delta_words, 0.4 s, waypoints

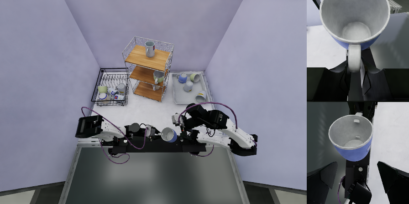R 146 698 191, -72 68 -14, -9 11 99, 91. L 58 777 182, 99 -2 -12, -12 6 -99, 15. Camera 956, -1 87 50, 100 1 0

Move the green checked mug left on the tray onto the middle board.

R right 24 up 50 away 24 tipaway 5 cw 9 tipleft 1 open 1 L left 33 down 41 away 33 tipnear 3 ccw 13 tipleft 7 close 15
